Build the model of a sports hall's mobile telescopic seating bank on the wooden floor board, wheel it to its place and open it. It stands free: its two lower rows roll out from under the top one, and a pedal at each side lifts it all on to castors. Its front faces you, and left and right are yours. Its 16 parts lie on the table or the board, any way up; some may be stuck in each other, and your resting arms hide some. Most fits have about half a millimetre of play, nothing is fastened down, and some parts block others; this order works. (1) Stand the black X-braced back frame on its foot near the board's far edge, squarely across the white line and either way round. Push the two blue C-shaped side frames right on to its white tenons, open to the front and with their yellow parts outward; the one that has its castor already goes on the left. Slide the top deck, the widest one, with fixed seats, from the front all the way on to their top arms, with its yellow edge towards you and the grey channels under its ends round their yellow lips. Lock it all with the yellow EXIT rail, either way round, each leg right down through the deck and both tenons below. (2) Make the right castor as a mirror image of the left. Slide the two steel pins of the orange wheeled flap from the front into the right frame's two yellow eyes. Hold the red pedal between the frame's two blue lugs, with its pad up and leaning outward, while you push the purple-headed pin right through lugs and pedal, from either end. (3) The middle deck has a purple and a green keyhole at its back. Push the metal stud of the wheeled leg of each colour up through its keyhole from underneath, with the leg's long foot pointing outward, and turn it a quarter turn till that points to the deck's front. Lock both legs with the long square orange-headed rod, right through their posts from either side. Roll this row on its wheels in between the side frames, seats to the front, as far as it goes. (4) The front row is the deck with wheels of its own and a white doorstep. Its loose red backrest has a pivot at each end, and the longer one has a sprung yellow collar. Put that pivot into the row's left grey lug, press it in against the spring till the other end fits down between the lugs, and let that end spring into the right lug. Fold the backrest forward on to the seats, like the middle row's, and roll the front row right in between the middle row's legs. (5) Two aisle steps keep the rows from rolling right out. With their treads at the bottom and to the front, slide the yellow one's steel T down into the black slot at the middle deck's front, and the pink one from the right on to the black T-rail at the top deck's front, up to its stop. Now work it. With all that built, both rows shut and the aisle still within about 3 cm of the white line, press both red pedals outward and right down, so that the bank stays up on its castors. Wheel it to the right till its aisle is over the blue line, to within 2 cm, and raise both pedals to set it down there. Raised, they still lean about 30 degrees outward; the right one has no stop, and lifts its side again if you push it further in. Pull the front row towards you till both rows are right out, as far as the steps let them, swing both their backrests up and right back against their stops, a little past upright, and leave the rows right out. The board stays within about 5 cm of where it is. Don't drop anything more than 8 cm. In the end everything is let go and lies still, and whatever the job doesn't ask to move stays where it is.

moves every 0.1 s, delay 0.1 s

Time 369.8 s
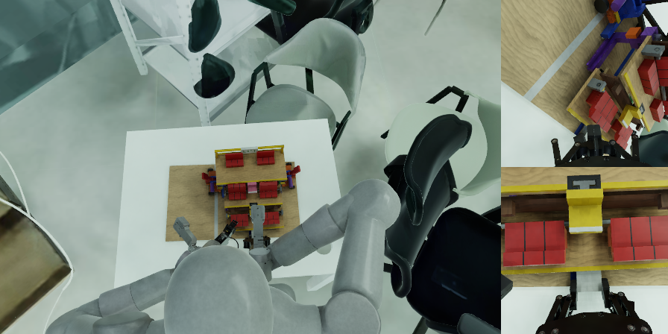C567 R504815319496586550600500507030e567715314 L485803323534574558539432563000e392755249

L503507497
L503507497
L502504499
L502501500
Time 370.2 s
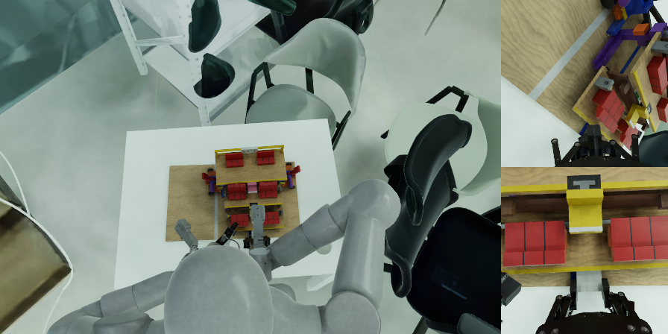C567 R504815319496586550600500507030e567715314 L486805322535574558539433563000e393756248

hold
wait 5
L502504503
L504507505
L505508506
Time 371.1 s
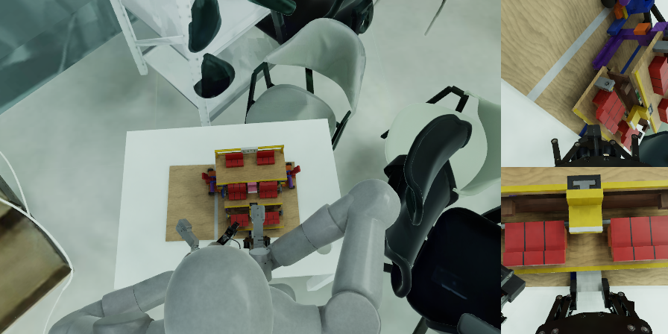C567 R504815319496586550600500507030e567715314 L487807323534574558539432562000e394757249

L505508506
L503498505
L501488504
L500483507
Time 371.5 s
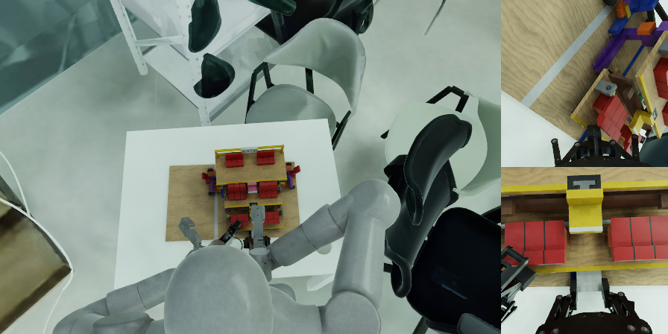C567 R504815319496586550600500507030e567715314 L488808324534574558539433563000e395757250

L499484510
L499487513
L500489515
L500493517
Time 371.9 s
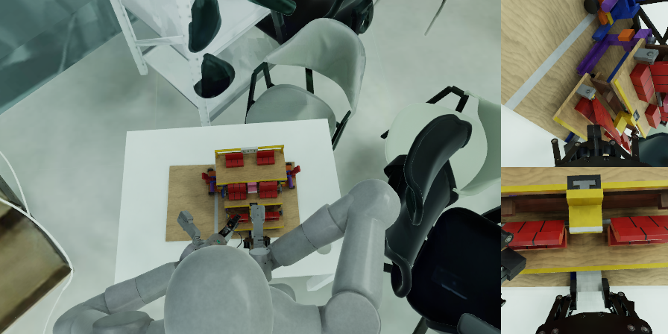C567 R504815319496586550600500507030e567715314 L488802328535574558539432563000e396757253

L499496517
L499498514
L499500511
L495492499
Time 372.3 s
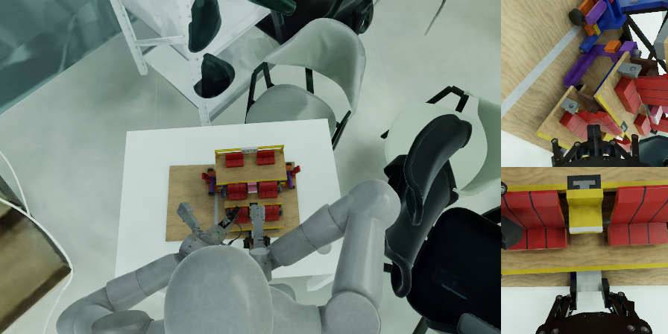C567 R504815319496586550600500507030e567715314 L487801334535574558539432562000e396756256

L491483490
L493488492e494499492
L497497497e500502494
L500501498
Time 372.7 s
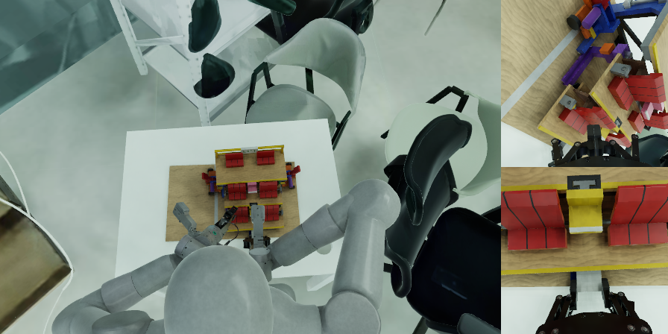C567 R504815319496586550600500507030e567715314 L485797332535573558539432562000e394755255

hold
hold
L486494499
L472489498
L465488500
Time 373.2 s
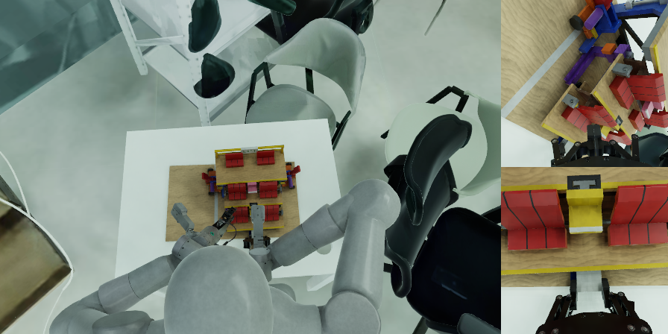C567 R504815319496586550600500507030e567715314 L480795331535574558539432562000e391753252

L466488499
Re495495503 L464487499
Re494494503 L466488500
L479494500e490491486
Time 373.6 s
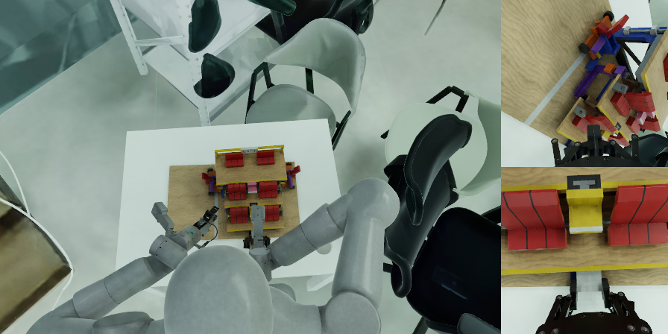C567 R503815319496586550600500507030e566714314 L469790331535574558539432563000e382746247

R500501500500500500514 L492498500e500501491
R500501500500500500514
R500500500500500500512
R500499503
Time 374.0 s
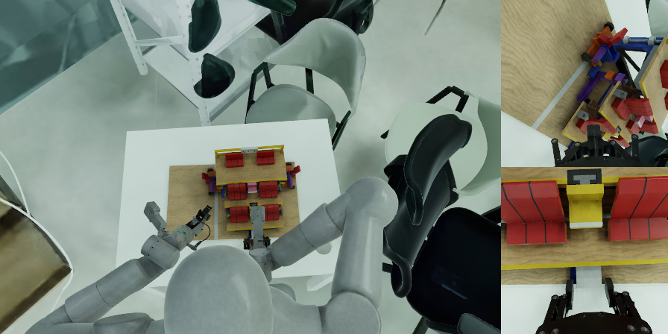C567 R504816318496587550600500508042e565714314 L465789331535574558539432562000e380744244

R500499503
R500498504
R500498504
R500489500
R500482498
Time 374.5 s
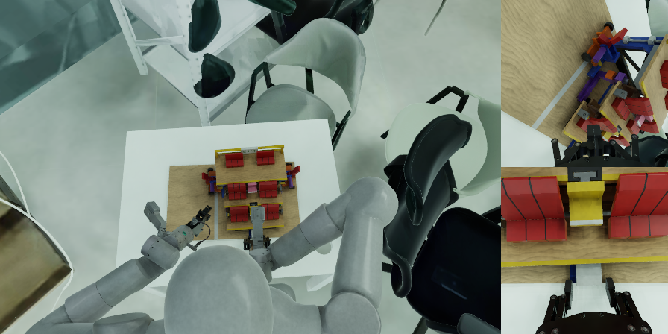C567 R504815317496587549600500508042e565714314 L465789331535574558539432562000e380744244

R500480499
R501488503
R500489504
R500489503e498489502 Le504506496
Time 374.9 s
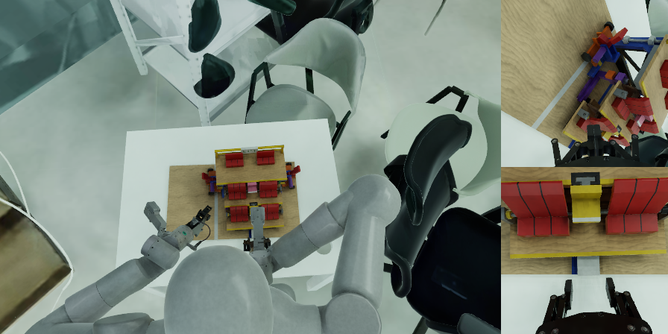C567 R504810315496587549600500508042e566710315 L465789330535574558539432562000e380744244

R500488503e497487503 Le505507495
R499489504
R499490504
R499490503
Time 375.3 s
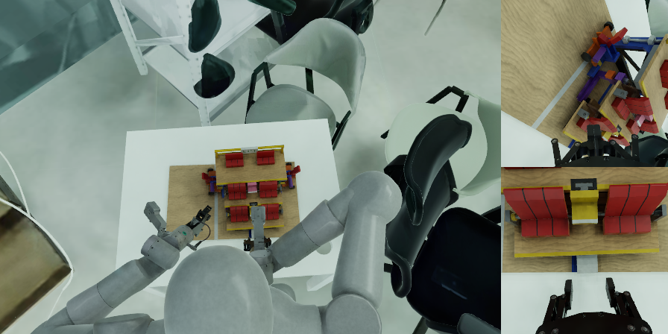C567 R504807315496587549600500508042e565707316 L465789330535574558539432562000e381746242

R500490503
R500493504
R500496505
R500497505e498495501 Le503504498
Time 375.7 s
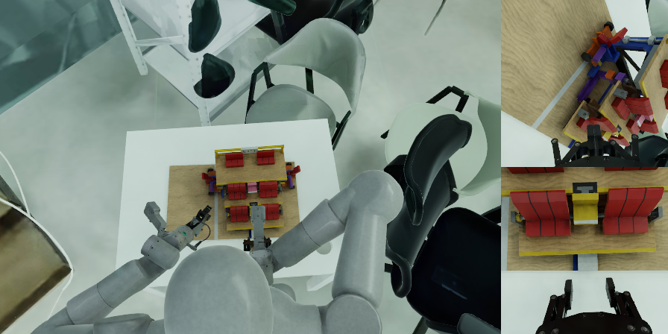C567 R504805314496587549600500508042e565706316 L465789330535574558539432562000e382746242

R500497505e498495501 Le503504498
R499497505
R500498503
R500498503
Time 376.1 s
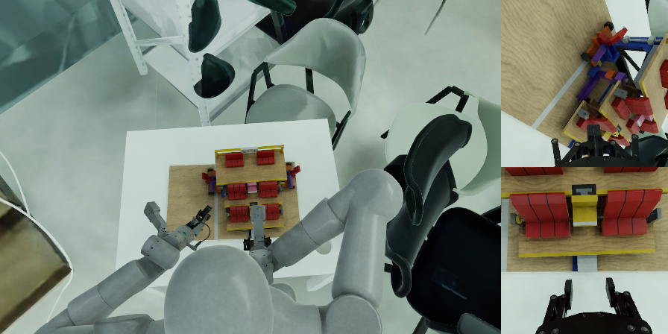C567 R504804315496587549600500508042e565705316 L465789330535574558539432562000e382746242

R500499503
R499499503
R500499503
R500499503
R500499503
R500499503
R500499503
R500499503
R500499502
hold
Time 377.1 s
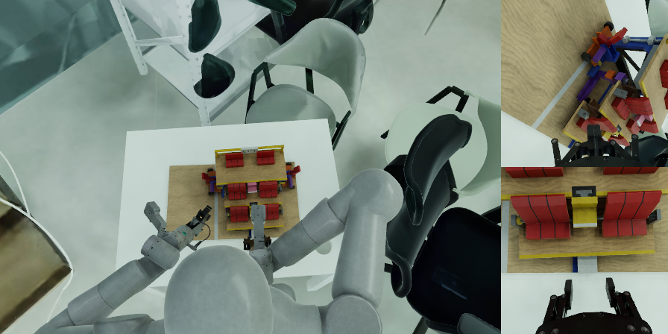C567 R504804315496587550600500508042e565705316 L465789330535574558539432562000e382746242

hold
hold
hold
hold
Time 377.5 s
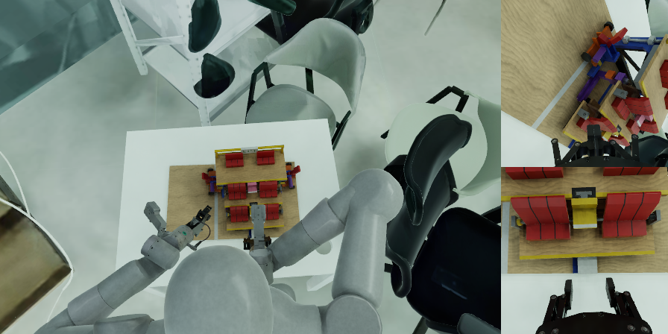C567 R504804315496587550600500508042e565705316 L465789330535574558539432562000e382746242

hold
hold
hold
hold
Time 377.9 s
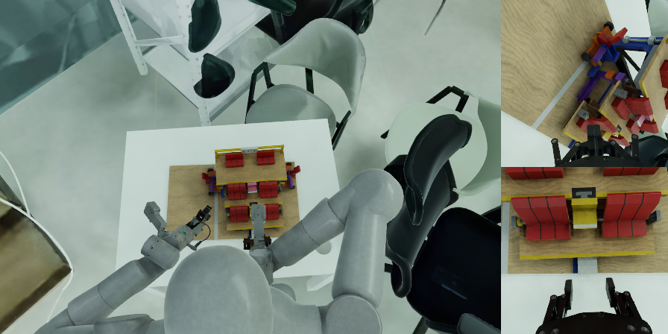C567 R504804315496587550600500508042e565705316 L465789330535574558539432562000e382746242

hold
hold
hold
hold
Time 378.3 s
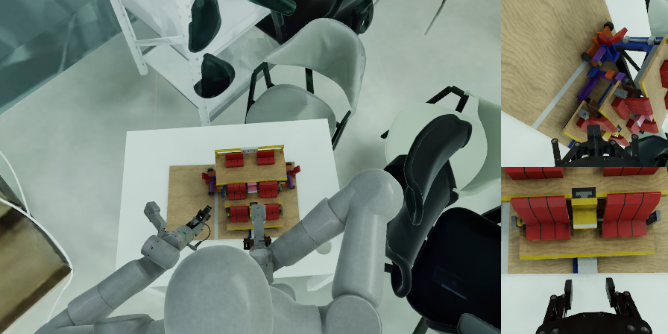C567 R504804315496587550600500508042e565705316 L465789330535574558539432562000e382746242

done
